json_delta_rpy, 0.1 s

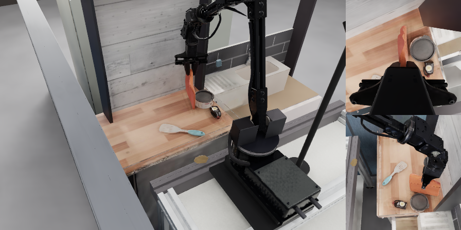R 341 -46 133, 1 1 -100, -37 -93 -1, 9. Camera -294 356 601, 67 -36 -65, -47 -88 0

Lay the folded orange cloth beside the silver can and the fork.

{"arm": {"position": {"x": 2.7, "y": 11.6, "z": -5.9}, "rotation": {"roll": 0.0, "pitch": 0.1, "yaw": -0.2}, "grip": 0.00}}
